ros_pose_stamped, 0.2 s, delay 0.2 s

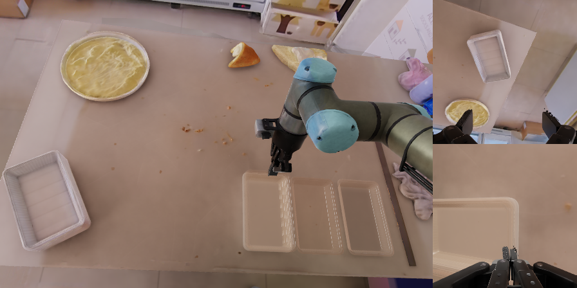R 419 -265 66, -33 11 -94, 90 -26 -35, 3. L 375 368 426, 48 1 -87, -2 100 0, 87. Camera 246 36 750, 37 -22 -90, -25 -96 13
right_pose: {position: {x: 0.4186, y: -0.2646, z: 0.0663}, orientation: {x: -0.789, y: -0.589, z: 0.103, w: 0.144}}
right_gripper: {position: 0.0034}
left_pose: {position: {x: 0.3751, y: 0.3676, z: 0.4262}, orientation: {x: -0.008, y: 0.968, z: 0.001, w: 0.250}}
left_gripper: {position: 0.0870}

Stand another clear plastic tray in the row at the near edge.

right_pose: {position: {x: 0.4204, y: -0.2652, z: 0.0951}, orientation: {x: -0.789, y: -0.589, z: 0.102, w: 0.143}}
right_gripper: {position: 0.0003}
